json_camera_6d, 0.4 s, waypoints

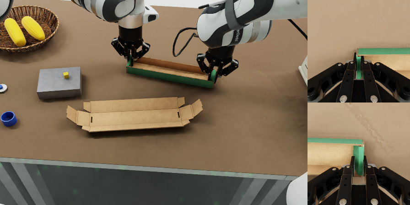R 195 -79 1014, -8 66 74, 98 19 -7, 18. L -80 -142 1065, -5 66 75, 97 20 -11, 9. Camera 721, 4 -66 -75
{"right": {"position": [0.195, -0.079, 1.014], "rotation": [0.184, -0.724, 0.665, 0.980, 0.188, -0.068], "gripper": 0.018}, "left": {"position": [-0.080, -0.142, 1.065], "rotation": [0.223, -0.728, 0.648, 0.974, 0.200, -0.111], "gripper": 0.009}}

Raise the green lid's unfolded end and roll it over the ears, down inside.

{"right": {"position": [0.197, -0.082, 1.028], "rotation": [0.197, -0.728, 0.657, 0.980, 0.159, -0.118], "gripper": 0.008}, "left": {"position": [-0.080, -0.142, 1.065], "rotation": [0.223, -0.728, 0.648, 0.974, 0.199, -0.111], "gripper": 0.000}}
